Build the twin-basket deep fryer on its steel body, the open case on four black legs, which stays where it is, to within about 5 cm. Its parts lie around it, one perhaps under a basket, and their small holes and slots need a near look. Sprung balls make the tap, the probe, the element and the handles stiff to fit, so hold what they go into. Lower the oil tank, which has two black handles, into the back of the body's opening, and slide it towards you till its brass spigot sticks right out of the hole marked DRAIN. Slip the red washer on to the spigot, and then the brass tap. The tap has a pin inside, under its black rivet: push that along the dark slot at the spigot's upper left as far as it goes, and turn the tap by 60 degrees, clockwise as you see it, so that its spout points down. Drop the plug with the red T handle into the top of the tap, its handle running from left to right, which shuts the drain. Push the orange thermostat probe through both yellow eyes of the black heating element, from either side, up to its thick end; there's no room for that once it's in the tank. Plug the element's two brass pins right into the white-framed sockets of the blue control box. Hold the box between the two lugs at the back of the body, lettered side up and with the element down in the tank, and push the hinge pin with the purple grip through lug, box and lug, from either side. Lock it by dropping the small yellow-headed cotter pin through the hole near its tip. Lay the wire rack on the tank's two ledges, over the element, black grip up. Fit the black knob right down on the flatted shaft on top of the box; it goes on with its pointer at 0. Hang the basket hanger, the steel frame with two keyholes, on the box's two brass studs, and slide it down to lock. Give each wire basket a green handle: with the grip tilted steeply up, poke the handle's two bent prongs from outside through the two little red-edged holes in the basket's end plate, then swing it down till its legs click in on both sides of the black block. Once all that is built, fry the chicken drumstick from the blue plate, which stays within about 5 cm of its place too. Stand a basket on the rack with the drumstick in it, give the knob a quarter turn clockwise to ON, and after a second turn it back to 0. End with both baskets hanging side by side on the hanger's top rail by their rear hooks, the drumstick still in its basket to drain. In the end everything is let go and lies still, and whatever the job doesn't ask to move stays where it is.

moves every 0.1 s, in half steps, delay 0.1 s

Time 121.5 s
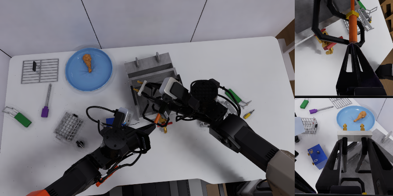C574 R499645297416534543545499589033 L508668274572548550567434466000

R495500493 L501496510
R495500493 L501496510
R495500493 L501496510
R495500495 L501496510
R495500495 L501496510
R495500495 L501496510
R495500495 L501496510
R497500496 L501496510
R497500496 L495494495
R495500495 L488494480
R497500496 L484492470
L482492468
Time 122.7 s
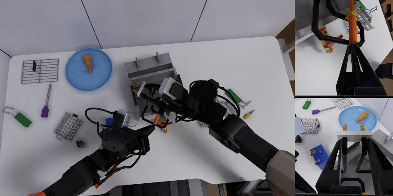C574 R497645295415534540543501590033 L506667272572547551568434466000

R507502511 L486496468
R507502509 L487500472
R505500507 L494502483
R503500504 L497500492
R501500504
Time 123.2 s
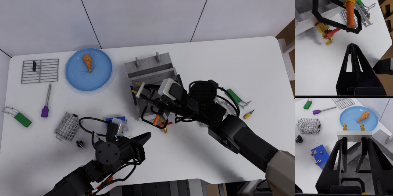C574 R497645295415534541544501590033 L504666266572547551567434466000

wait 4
R526506439509484475490 L451520488484496518500
R553512380516470450490 L402540476467490536500
R566500343517464444490 L380540479460486544540
R564484339519462446490 L385536484460486544540
R549486367513468457490 L408544515460486546540
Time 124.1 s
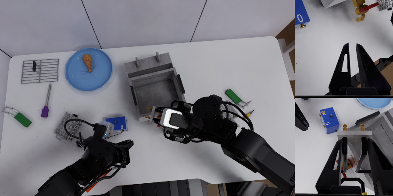C574 R510651272429564529519477596033 L482677260550578538586451487030

R533490397510474469490 L428546542460486547540
R518494438508484483490 L456552577458484549540
R509500457503488488490 L474554600456484549534
R505498478500494496490 L492548600463488538518
R501498490 L495542588468490532506
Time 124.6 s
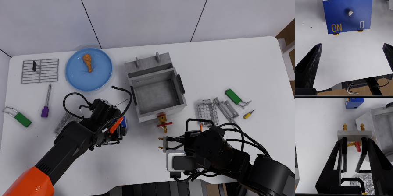C574 R515650257437574524502471596033 L471688275511599509599489508091

L498528562481494522500
L501518542490496513500
L501506522496498503500
L501500512
L499498506
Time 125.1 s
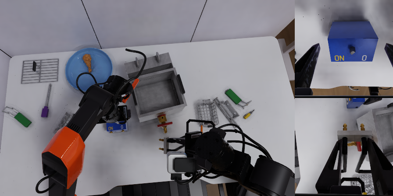C574 R515650257437574524502471596033 L471692283499600499599501511092

L500498504
L500502504
L498502504
hold
hold
